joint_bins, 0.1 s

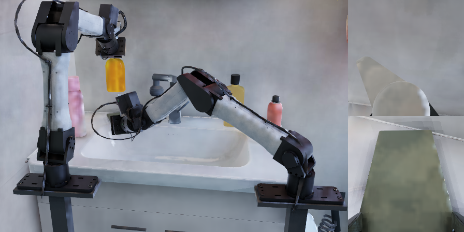R joints 58 159 118 16 29 14, 438 232 141, 83 41 -37, 43 -90 -2, 65. L joints -8 99 83 -15 -11 -6, 520 271 384, 86 7 -50, 8 -100 0, 25. Camera -853 -76 659, 93 9 -35, 9 -100 0

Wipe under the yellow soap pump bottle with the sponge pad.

131 142 159 111 131 130 66 128 128 128 128 128 128 0
